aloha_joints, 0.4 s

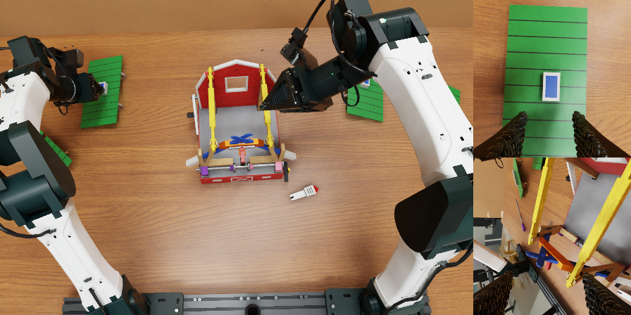R joints 13 114 112 -81 -48 -5, 365 -46 258, -8 74 -67, 30 -62 -72, 60. L joints 22 137 109 -39 19 12, 533 406 63, 48 -16 -86, 5 -98 21, 41. Camera 67 33 789, 35 0 -94, -2 -100 0
[0.383, 2.386, 1.910, -0.681, 0.333, 0.209, 0.42, 0.218, 1.987, 1.962, -1.414, -0.844, -0.083, 0.61]

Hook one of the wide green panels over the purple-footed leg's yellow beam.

[0.386, 2.402, 1.946, -0.686, 0.354, 0.226, 0.43, 0.218, 1.987, 1.962, -1.414, -0.844, -0.083, 0.61]
